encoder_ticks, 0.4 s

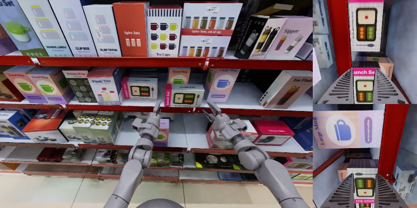R joints -68 -23 7 -95 111 -20 9, 627 -272 76, 96 27 -4, -4 1 -100, 60. L joints 63 0 21 -97 -86 -6 -3, 635 11 72, 97 -25 -4, 5 0 100, 59. Camera 69 27 585, 75 0 -66, 0 -100 0
1274,1790,2128,963,3316,1819,2146,60,2770,2044,2283,946,1067,1979,2011,59

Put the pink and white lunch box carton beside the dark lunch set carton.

1273,1774,2151,965,3334,1804,2152,59,2764,2030,2298,939,1085,1965,2015,60
